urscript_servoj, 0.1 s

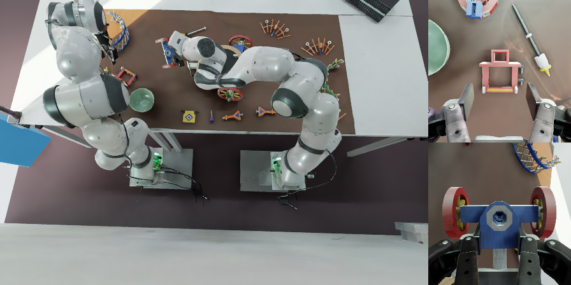R joints 42 24 10 -102 -27 172 -39, 485 245 198, 44 55 -71, 75 21 63, 41. L joints 48 -11 -37 -122 4 103 -136, 432 552 198, -23 12 -97, 49 87 -1, 66. Camera -219 11 1142, 25 1 -97, 3 -100 0
servoj([0.7245, 0.4163, 0.1667, -1.7888, -0.4687, 2.9980, -0.6864]) # right
rq_move(137) # right
servoj([0.8437, -0.1859, -0.6492, -2.1350, 0.0750, 1.8020, -2.3654]) # left
rq_move(66) # left

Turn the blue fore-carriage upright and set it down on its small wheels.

servoj([0.7335, 0.5638, 0.1911, -1.6314, -0.3391, 2.9606, -0.5621]) # right
rq_move(254) # right
servoj([0.8437, -0.1859, -0.6491, -2.1350, 0.0750, 1.8033, -2.3654]) # left
